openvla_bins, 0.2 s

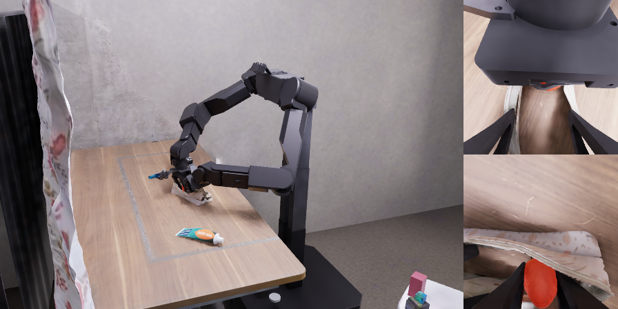R -213 149 1845, 11 97 23, -67 -10 73, 32. L -174 145 1795, -44 49 75, 73 -30 62, 60. Base. Camera 799, 0 -94 -34

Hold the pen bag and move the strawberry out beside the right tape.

128 115 129 131 128 127 71 128 128 128 128 128 128 155 128 128 128
